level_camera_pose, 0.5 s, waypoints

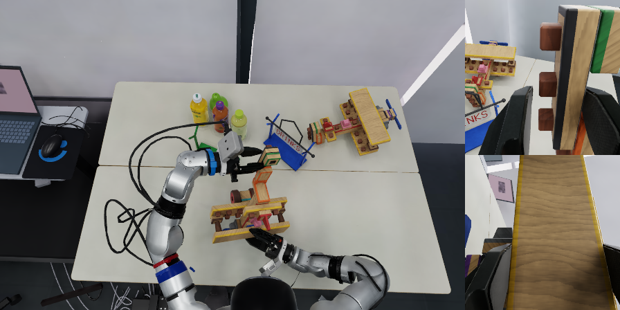R 37 901 188, -90 -14 41, 19 -98 8, 63. L 58 658 317, 96 20 18, 20 -8 -98, 32. Camera 1048, -1 90 44, 100 2 0
R509725297410486541519402508063 L515665329596520518520492402032

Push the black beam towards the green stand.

R509725297410486540519402508048 L515664330596520519521492403031
